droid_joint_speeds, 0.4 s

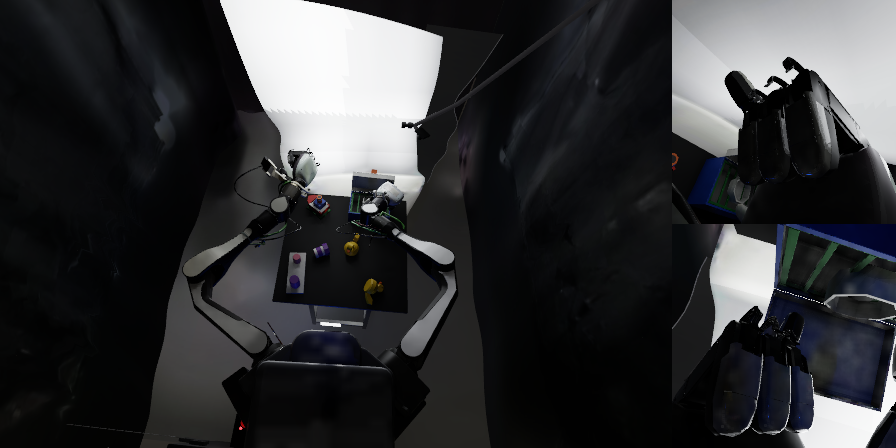R joints -10 -90 89 -74 -72 53, 614 -134 109, 60 48 -64, -62 78 -1, 73, tips 38 122 69, 40 22 77, 23 74 5, 38 72 -10, 49 71 -26. L joints -2 -66 70 99 18 39, 632 185 302, 58 30 -76, 70 -66 27, 46, tips 33 -108 76, 34 -36 78, 17 -76 7, 31 -76 -4, 42 -80 -24. Camera -171 -5 1272, 51 2 -86, 4 -100 0

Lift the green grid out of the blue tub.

[-0.11, -0.22, 0.33, -0.02, 0.13, 0.08, 0.16, 0.000, 0.000, 0.000, 0.000, 0.000, 0.000, 0.000, 0.000, 0.000, 0.000, 0.000, 0.000, 0.000, 0.000, 0.000, 0.00, 0.00, 0.00, 0.00, 0.00, 0.00, 0.45, 0.000, 0.000, 0.000, 0.000, 0.000, 0.000, 0.000, 0.000, 0.000, 0.000, 0.000, 0.000, 0.000, 0.000, 0.000]
